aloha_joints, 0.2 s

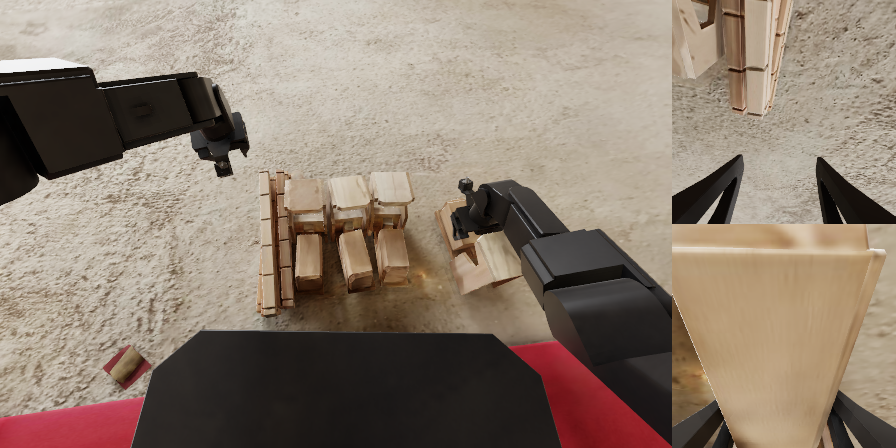R joints -31 17 16 -36 -17 15 65, 571 -317 85, -2 -1 -100, 21 -98 1, 60. L joints 66 -29 -93 60 -74 -43 45, 673 256 253, 17 0 -99, -28 96 -5, 55. Torso joints 326. Base. Camera 217 23 762, 49 0 -87, 1 -100 1
[1.144, -0.509, -1.621, 1.042, -1.287, -0.752, 0.782, 0.55, -0.535, 0.290, 0.271, -0.626, -0.288, 0.267, 1.143, 0.60, 0.326, 0.000, 0.000, 0.000]

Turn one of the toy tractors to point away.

[1.144, -0.509, -1.621, 1.042, -1.287, -0.752, 0.782, 0.55, -0.547, 0.289, 0.269, -0.626, -0.288, 0.267, 1.143, 0.19, 0.326, 0.000, 0.000, 0.000]
